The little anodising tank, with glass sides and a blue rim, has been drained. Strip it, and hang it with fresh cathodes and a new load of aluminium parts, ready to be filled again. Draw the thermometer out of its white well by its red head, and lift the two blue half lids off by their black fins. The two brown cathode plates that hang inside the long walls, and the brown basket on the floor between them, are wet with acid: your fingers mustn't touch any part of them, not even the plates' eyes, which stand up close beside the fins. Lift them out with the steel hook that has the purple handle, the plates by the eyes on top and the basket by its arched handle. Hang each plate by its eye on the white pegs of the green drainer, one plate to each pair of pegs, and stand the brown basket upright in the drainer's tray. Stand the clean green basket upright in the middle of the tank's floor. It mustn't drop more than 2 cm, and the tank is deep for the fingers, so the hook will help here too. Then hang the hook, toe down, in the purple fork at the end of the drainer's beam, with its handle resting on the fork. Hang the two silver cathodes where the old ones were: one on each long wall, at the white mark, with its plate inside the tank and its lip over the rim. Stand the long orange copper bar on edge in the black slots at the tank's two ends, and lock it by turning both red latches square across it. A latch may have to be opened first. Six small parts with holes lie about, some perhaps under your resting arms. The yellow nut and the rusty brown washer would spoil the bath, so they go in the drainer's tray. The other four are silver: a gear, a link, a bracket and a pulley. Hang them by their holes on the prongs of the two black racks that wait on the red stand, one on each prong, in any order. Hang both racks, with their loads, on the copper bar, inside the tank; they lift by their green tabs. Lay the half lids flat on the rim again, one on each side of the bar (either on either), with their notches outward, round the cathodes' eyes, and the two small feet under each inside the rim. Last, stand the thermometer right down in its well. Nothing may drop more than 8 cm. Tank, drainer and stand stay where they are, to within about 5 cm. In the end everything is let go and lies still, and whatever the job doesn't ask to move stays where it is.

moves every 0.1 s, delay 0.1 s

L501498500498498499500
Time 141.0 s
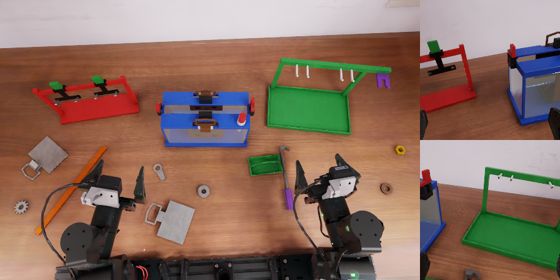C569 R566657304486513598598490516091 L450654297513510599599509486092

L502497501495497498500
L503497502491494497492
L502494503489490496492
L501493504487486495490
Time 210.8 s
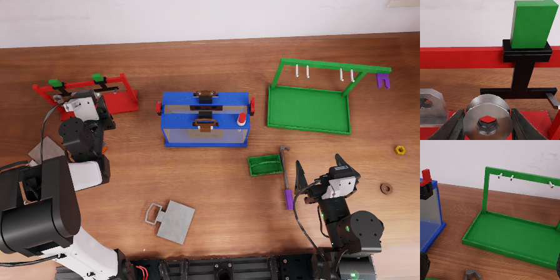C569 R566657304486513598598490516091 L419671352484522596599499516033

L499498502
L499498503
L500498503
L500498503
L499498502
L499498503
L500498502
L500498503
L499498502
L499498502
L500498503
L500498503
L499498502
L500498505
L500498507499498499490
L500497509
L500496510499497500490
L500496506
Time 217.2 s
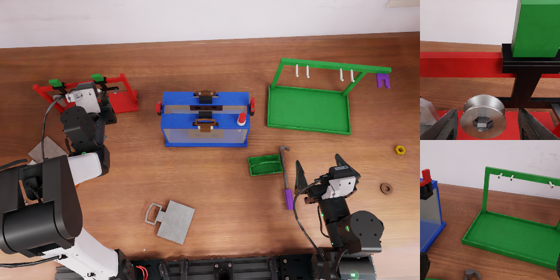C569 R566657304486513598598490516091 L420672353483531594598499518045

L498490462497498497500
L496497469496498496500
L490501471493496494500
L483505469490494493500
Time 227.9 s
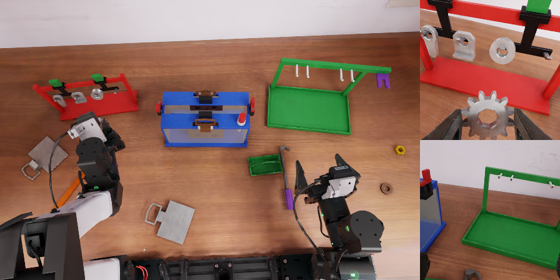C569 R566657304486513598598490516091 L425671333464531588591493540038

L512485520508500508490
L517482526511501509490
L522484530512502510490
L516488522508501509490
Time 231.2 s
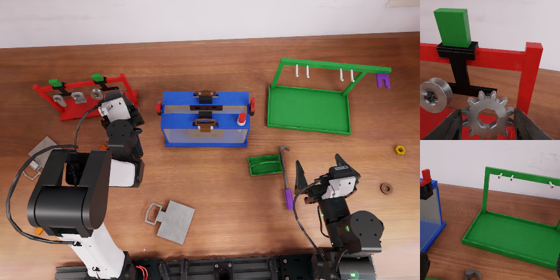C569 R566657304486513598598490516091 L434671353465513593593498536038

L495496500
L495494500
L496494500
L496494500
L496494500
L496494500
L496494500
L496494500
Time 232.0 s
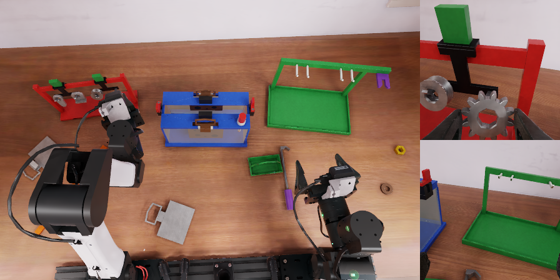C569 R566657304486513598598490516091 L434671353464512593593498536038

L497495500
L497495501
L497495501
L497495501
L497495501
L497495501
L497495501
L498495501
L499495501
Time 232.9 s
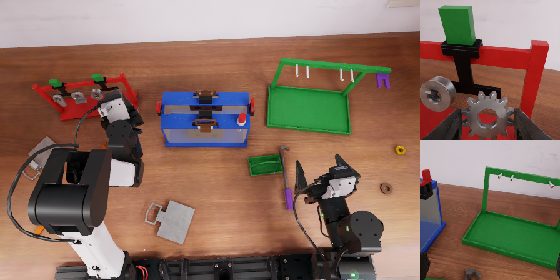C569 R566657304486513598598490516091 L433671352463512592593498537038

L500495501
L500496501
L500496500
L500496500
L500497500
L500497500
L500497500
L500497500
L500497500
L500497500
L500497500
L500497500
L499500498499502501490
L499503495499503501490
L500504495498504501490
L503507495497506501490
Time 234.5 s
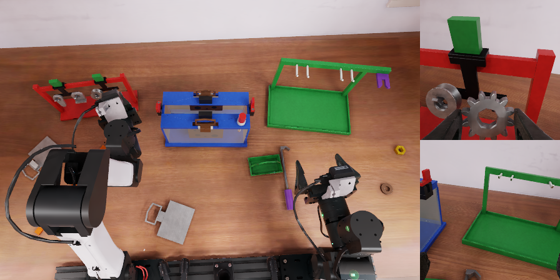C569 R566657304486513598598490516091 L431669353463510592593499538038

L504509495497507501490
L505510495497507501490
L506511495497507501490
L506512495496507500490
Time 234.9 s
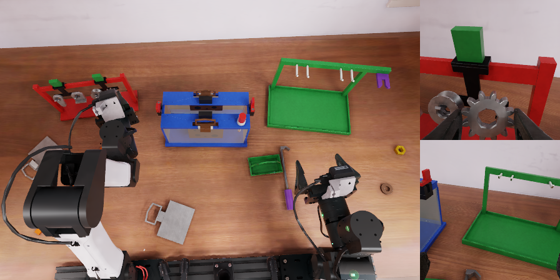C569 R566657304486513598598490516091 L431667353466508594594499534038

L505513495495507500490
L505513495496507500490
L506513494496507500490
L507513494496507501490
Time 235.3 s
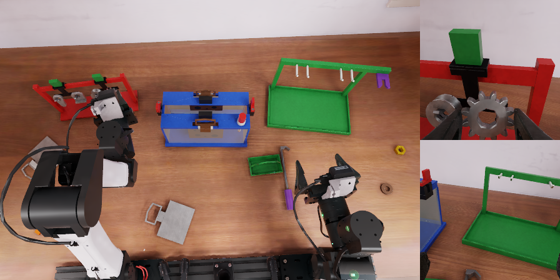C569 R566657304486513598598490516091 L431667353470508595595499531038

L506512494496507501490
L506512495496507500490
L506512494496507500490
L506512494496507500490
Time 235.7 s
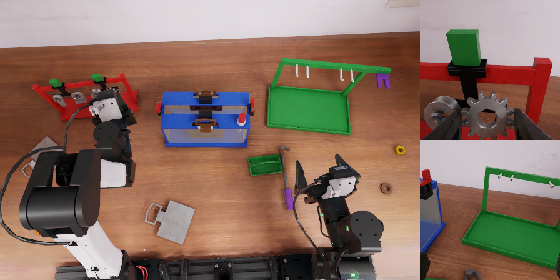C569 R566657304486513598598490516091 L431667353473508596596500527038

L506512494496507500490
L506511495497507500490
L507511495497507500490
L507511495497508500490
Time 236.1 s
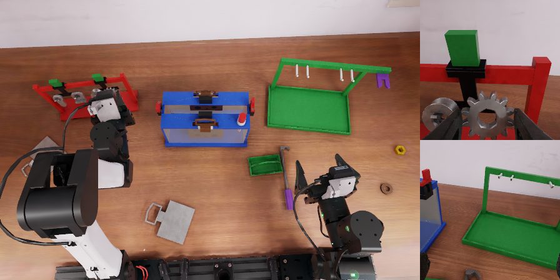C569 R566657304486513598598490516091 L431667354477507597597500523038

L506509500496507500490
L505505506497506500490
L505506508496505500490
L504503510497504500490
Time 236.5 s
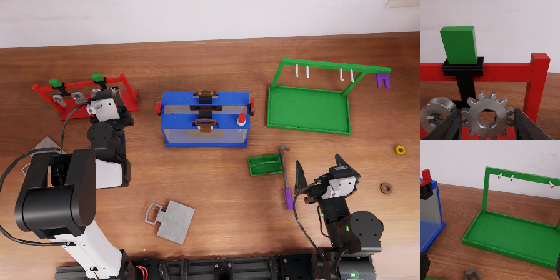C569 R566657304486513598598490516091 L431668355480509598598501520038

L504504507497504500490
L505507503497503499490
L506511500497503499490
L506511499497502499490
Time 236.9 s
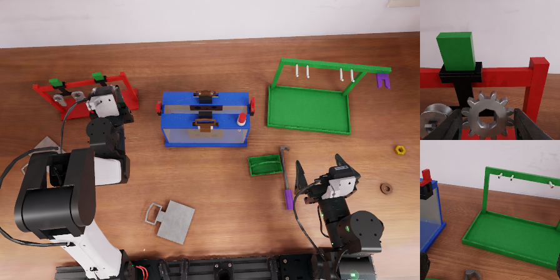C569 R566657304485513598598490516091 L431667356481510598598501519038

L506511499497502498490
L506512499497502499490
L506512499497502499490
L506511499497502499490
L506512499497502499490
L506512499497502499490
L506512499497502498490
L506512499497502499490
L506512499497502499490
L506512499497502499490
L506512499497502498490
L506512499497502499490
L505511499497502499490
L504511498497500499490
L503510498498498500490
L503510498498498500490
L503510498497497500490
L505512498497498500490
L505511498497497500490
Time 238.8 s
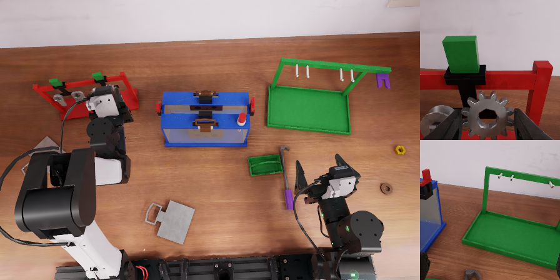C569 R566657304485513598598490516091 L430667356478509597598501522038

L504511498497497500490
L504512498497497500490
L504511498497497500490
L504511498497497500490
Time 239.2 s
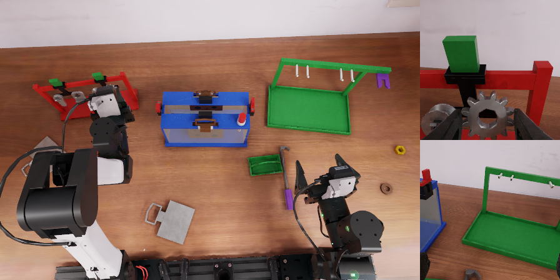C569 R566657304485513598598490516091 L430667356474508596597502526038

L504512498496498500490
L504513498496498500490
L505514497496498500490
L507515497495498500490
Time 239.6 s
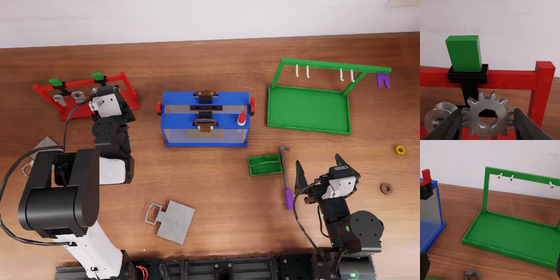C569 R566657304485513598598490516091 L430667355472508596596502528038

L507517497494497500490
L506517497494497500490
L506516497495497500490
L506515497495498500490
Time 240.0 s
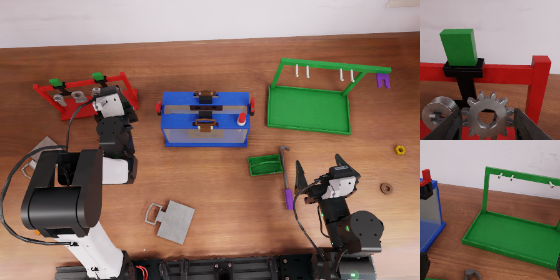C569 R566657304485513598598490516091 L431668355469510594595503531038

L506516497494498500490
L506517496494498500490
L506515496495498500490
L506514496495497500490
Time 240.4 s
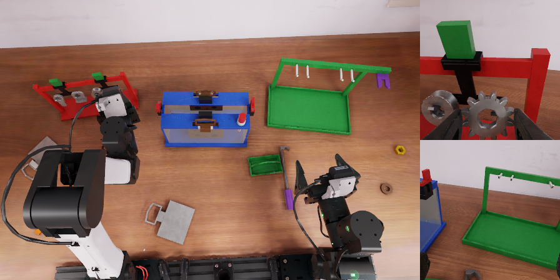C569 R566657304485513598598490516091 L432669355466512593594504533038

L504508497497498500490
L502501499500499500490
hold
L502501500
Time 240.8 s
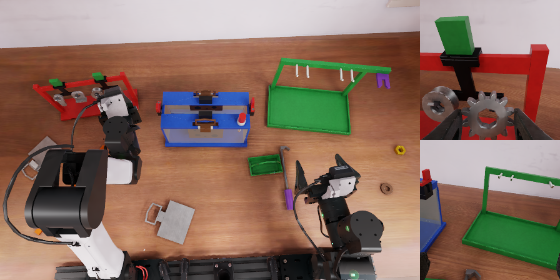C569 R566657304485513598598490516091 L432669354465512593594505535038

L502502499
L502502499
L502502500
L502502500
L502502499
L502502499
L502502499
L502502499
L503502500
L502502500
L502502499
L502506497498502499490
L502510495498503498490
L502510495498505498490
L504510495498506498490
L503512495497506497490
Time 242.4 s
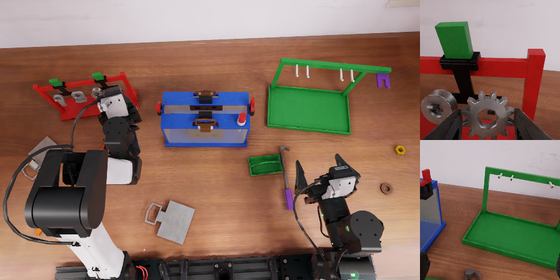C569 R566657304485513598598490516091 L433669354467512594594504533038

L502511495497505497490
L502510495497506497490
L502510495498506498490
L502509495498506498490
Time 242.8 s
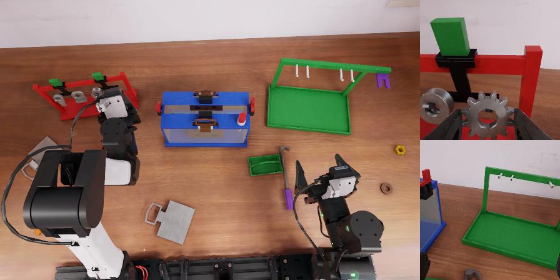C569 R566657304485513598598490516091 L433669354470512595596503529038

L503509495498506498490
L503511495497506497490
L503510495497506497490
L503510495497506497490
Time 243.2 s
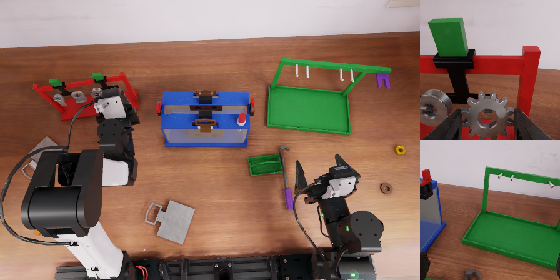C569 R566657304485513598598490516091 L433669355474512596597501526038

L503510495497506498490
L502509495498506498490
L502509495498506498490
L502506500498505498490
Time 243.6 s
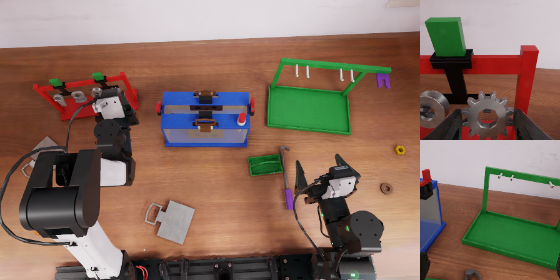C569 R566657304485513598598490516091 L433669355478511597598500522038

L502503506498505498490
L501504509497504498490
L500502511497503498490
L500501506
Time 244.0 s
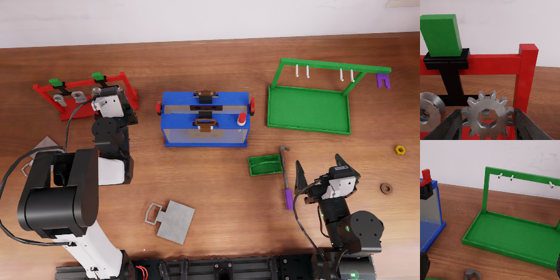C569 R566657304485513598598490516091 L433670357481514597598500519038

L499501502499501500490
hold
hold
hold
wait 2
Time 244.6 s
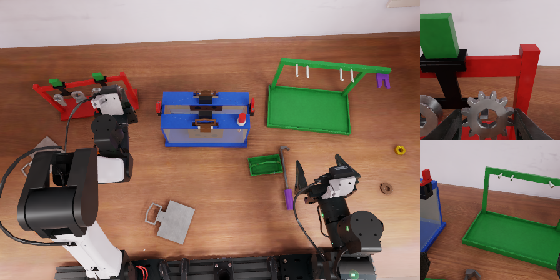C569 R566657304485513598598490516091 L433670357481515597598500519038

hold
hold
hold
hold
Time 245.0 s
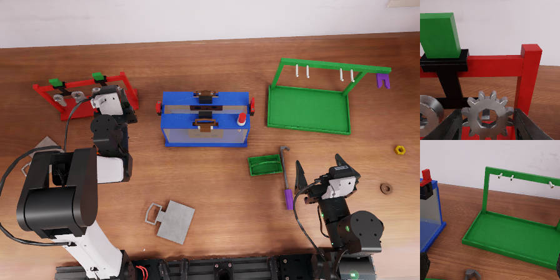C569 R566657304485513598598490516091 L433670357482515597598500518038

hold
hold
R506498497499502501500 L499500503499500499490
R511495494498503501500 L497500506498500498490
R521497490494506502492 L497500507
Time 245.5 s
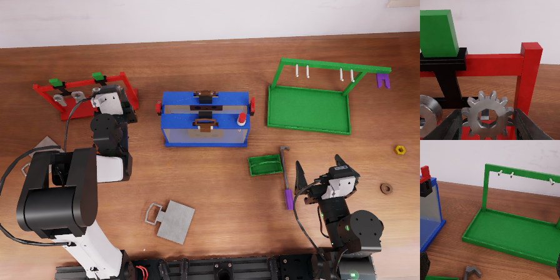C569 R568660303488517598599491514091 L433671358482518597598500518038

R526495487492507502492 L498498506499500498490
R529498485490507503489 L500501505
R529498485490506503493 L500501505498500498490
R517496490493501502500 L499500504
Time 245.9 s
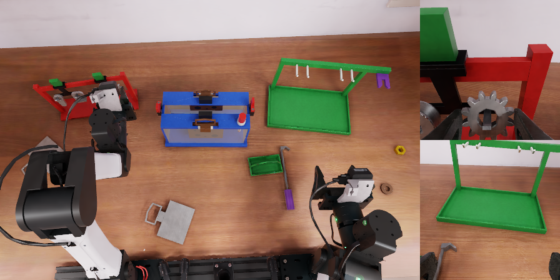C569 R582662298504532595600497497077 L432671360482520596598500518038

R515498491492499501493 L499500501
R519500489490501502492 L499500498500499501490
R517499492493501501500 L500501498
R519499492493501500493 L500501498500499501514
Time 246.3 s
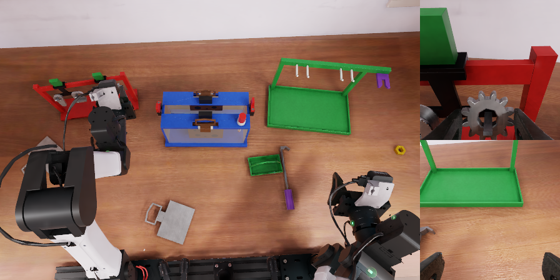C569 R590665294510545589599501489070 L432672360482520596598500518038

R524500490490503500493 L500501498500499501512
R522499492492502499500 L500501498500499500511
R525499492491503498493 L503498488
R529502489489505499493 L506495478501499499500
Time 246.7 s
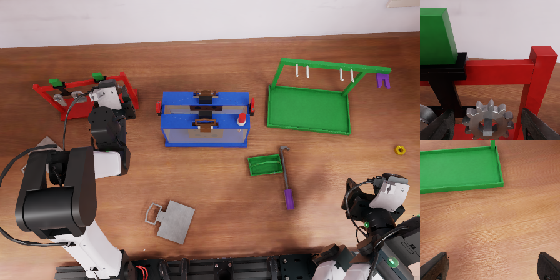C569 R598668290514555582598503482060 L432671360482520596598500518050

R528501490490506499500 L506495474
R532504488488507499500 L507495467500501500500
R536505485486509499500 L507497460498503501500
R532504487488508499500 L507498465498503501500
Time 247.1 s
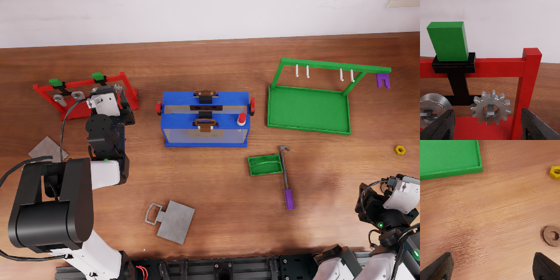C569 R608670287518566573596504473057 L433668351483519597598500518050

R531505488489507498500 L510494465498507501500
R532505489489508498500 L511496461496510500500
R536505489488509498500 L512494456496512500500
R535510493489508499500 L514490457498514501500
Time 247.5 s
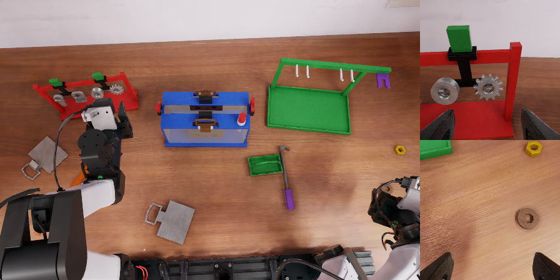C569 R616674284521575562594503465057 L435662340489520597599499511050

R532515497490508500500 L516490457497516501500
R529517501492508500500 L517491456497517501500
R520510501494506500500 L515495469499513500500
R510511501496504501500 L516495470499514500500
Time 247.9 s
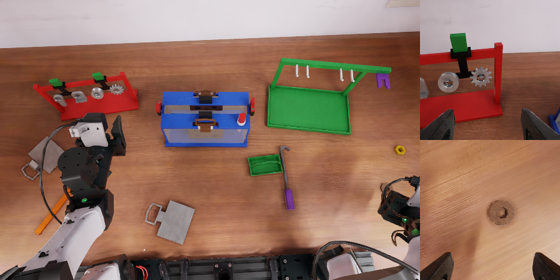C569 R624681283523581553591501459057 L437654328501518598600500499050

R505512503497503501500 L516501466495514500500
R501518503498502502500 L517494459497516500500
R497517501498502503500 L516493472501513501500
R496511499498501503500 L516492474501513501500
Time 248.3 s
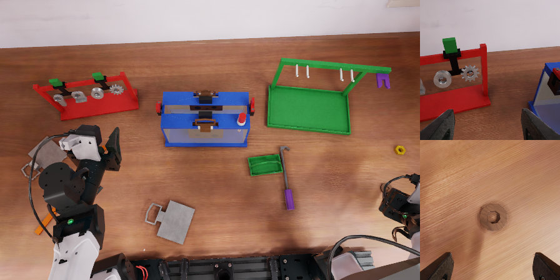C569 R626684285525582552591499457057 L439648318512519597599500488050

R498504500 L515495472498513500500
R501500501500500500500 L513482469501514501500
R502499501 L513478478504513502500
R502499501 L514475478504514503500
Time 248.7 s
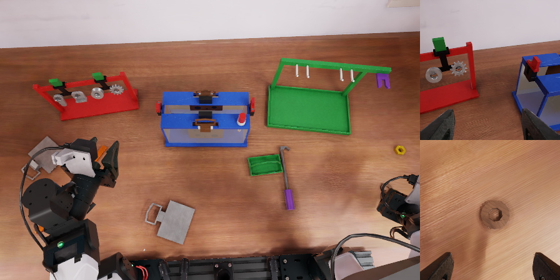C569 R626685285524582551590500457057 L442645308521522595598499479050

R502499501 L514479475502514502500
R502499501 L513481475503514502500
R502499501 L513481479504514503500
R501499501 L513485484504512503500
